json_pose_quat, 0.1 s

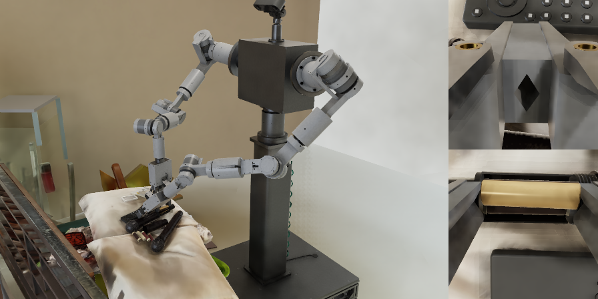R 543 -94 101, -1 0 -100, 96 29 -1, 50. L 649 -69 105, 25 -71 -66, -94 -33 -1, 0. Base. Camera 1174 1423 947, -49 -80 -34, -85 53 0
{"right": {"position": [0.543, -0.094, 0.101], "rotation": [0.003, -0.598, -0.802, 0.002], "gripper": 0.050}, "left": {"position": [0.649, -0.069, 0.105], "rotation": [0.236, 0.743, -0.529, 0.336], "gripper": 0.000}, "base": [0.000, 0.000, 0.000]}

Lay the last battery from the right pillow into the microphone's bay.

{"right": {"position": [0.543, -0.094, 0.098], "gripper": 0.044}}
